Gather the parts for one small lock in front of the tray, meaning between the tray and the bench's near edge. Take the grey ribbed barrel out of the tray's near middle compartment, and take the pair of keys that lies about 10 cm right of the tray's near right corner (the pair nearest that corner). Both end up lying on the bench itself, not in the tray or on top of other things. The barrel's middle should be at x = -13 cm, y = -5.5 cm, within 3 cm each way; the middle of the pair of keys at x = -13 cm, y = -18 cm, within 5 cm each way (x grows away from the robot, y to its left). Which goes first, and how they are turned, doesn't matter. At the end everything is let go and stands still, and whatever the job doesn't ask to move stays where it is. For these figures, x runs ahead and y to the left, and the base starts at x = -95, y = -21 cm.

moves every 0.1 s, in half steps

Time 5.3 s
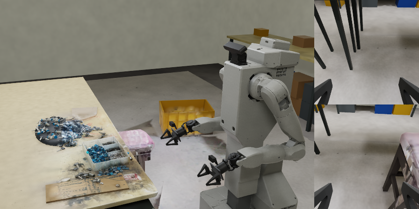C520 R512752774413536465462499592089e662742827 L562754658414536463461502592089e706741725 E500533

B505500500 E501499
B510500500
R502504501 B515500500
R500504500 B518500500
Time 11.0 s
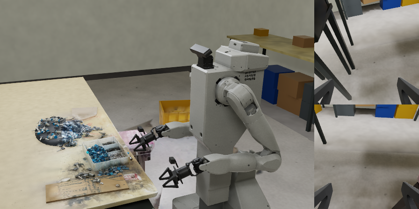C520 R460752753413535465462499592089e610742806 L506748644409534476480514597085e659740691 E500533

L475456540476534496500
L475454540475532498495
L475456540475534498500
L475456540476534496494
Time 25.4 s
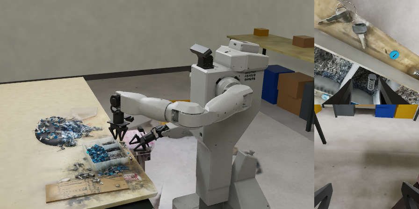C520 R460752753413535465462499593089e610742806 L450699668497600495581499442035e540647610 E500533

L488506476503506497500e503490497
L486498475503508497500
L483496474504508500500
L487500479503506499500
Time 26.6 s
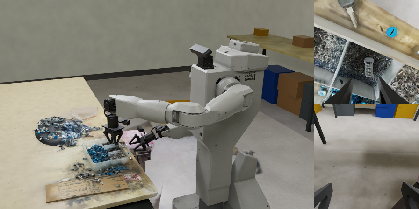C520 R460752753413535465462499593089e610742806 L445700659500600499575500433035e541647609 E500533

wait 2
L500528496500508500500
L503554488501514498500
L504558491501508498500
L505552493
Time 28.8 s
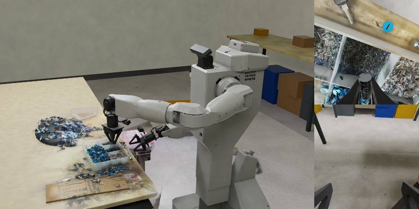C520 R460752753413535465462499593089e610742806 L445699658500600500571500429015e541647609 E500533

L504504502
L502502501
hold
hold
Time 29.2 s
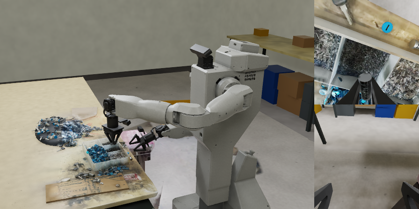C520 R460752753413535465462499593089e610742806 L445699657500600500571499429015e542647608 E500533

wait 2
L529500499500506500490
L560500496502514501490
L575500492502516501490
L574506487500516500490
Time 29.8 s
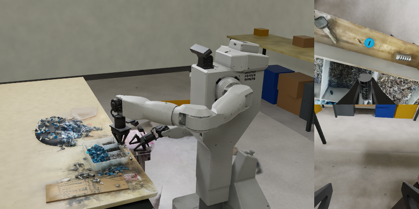C520 R460752753413535465462499593089e610742806 L455700658501600500565499424015e548648603 E500533

L573512491499518502490
L562512495499514502490
L532528496500506500490e526502485
L506540496e506510496
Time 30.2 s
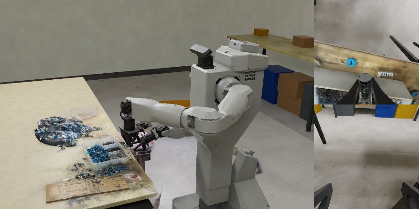C520 R460752753413535465462499593089e610742806 L467703656501600500558500418015e557648597 E500533

L497540497
L497532503
L497518503
L497514503
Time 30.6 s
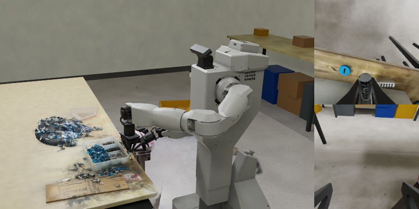C520 R460752753413535465462499593089e610742806 L467709655501600500558500419015e557651597 E500533

L497516503
L497518503
L497520503
L497514503
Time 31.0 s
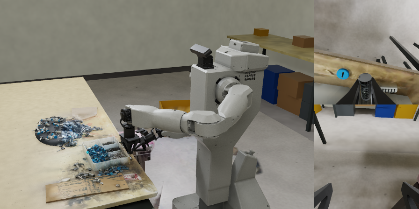C520 R460752753413535465462499593089e610742806 L466712655501600500558500419015e557652597 E500533

L497512503e498518504
L497512503e499520502
L498512504500500500514
L499506502500500500509
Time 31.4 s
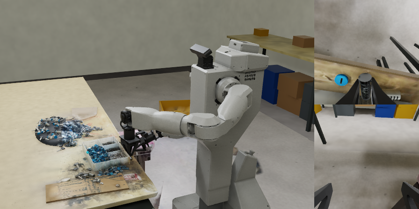C520 R460752753413535465462499593089e610742806 L466714655501600501558500419019e557655597 E500533

L497500501500502500507
L497500503
hold
L497498503
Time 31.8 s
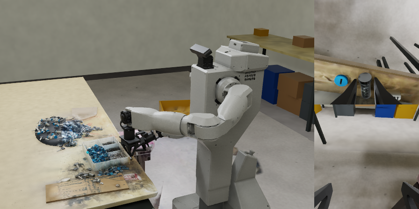C520 R460752753413535465462499593089e610742806 L466714655501600500557500418023e557654597 E500533

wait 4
L500486500
L500474500
L506434502499500502508
L511402505499500502508
L528388511501500503534
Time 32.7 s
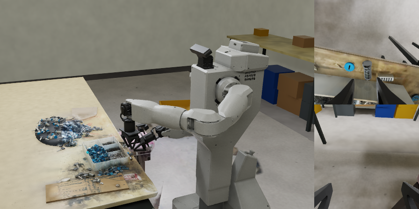C520 R460752753413535465462499593089e610742806 L468701657501600500557499418036e557649597 E500533

L543392515501500503530
L535440505499498502517e522456488
L512482496e514474493
L504504495
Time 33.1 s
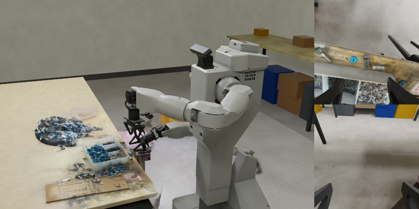C520 R460752753413535465462499593089e610742806 L472689659500600500557500418058e560642596 E500533

L505506498
L503504499
L503504499
hold
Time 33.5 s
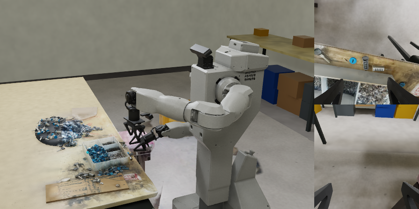C520 R460752753413535465462499593089e610742806 L472690659500600500557500418058e560642596 E500533

hold
hold
hold
hold
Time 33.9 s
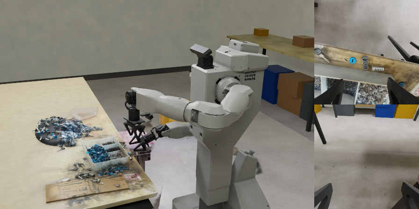C520 R460752753413535465462499593089e610742806 L472690659500600500557500418058e560642595 E500533

hold
hold
hold
hold
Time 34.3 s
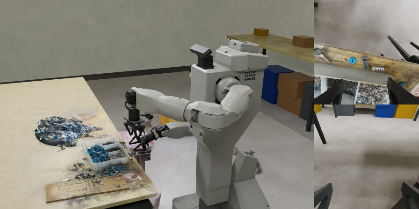C520 R460752753413535465462499593089e610742806 L472690659500600500557500418058e560642595 E500533

hold
hold
hold
hold
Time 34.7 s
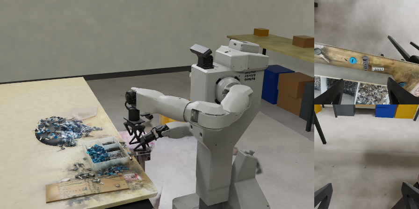C520 R460752753413535465462499593089e610742806 L472690659500600500557500418058e560642595 E500533

done
